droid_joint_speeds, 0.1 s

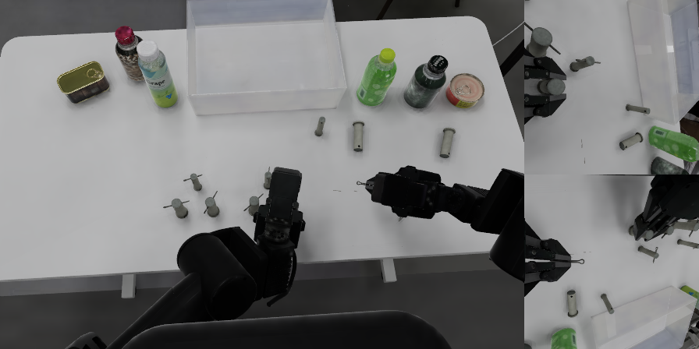R joints -35 -68 67 -113 -15 25 20, 426 -205 94, 42 46 -78, 91 -17 39, 3. L joints -8 11 -46 -101 45 40 52, 408 -30 44, 69 -12 -71, -17 -98 0, 20. Camera 143 11 846, 38 0 -93, 1 -100 0

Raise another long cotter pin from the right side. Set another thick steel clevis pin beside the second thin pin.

[0.01, 0.01, 0.13, -0.02, 0.48, -0.39, -0.06, 1.00, -0.19, 0.18, -0.29, 0.08, 0.29, -0.32, 0.23, 0.68]
